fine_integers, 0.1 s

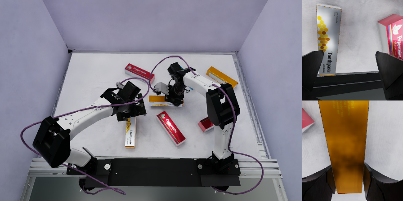R 352 -123 50, -1 29 -96, 100 -3 -1, 43. L 231 92 124, 36 -19 -91, 15 -95 26, 91. Camera -160 6 960, 49 1 -87, 0 -100 -1
35171,-12305,5028,-20873,-20270,-2979,4264,23080,9224,12407,28493,2911,5146,9098

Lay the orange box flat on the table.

35294,-12884,4738,-20936,-20733,-2799,3605,21087,11754,11832,31129,650,1138,9140
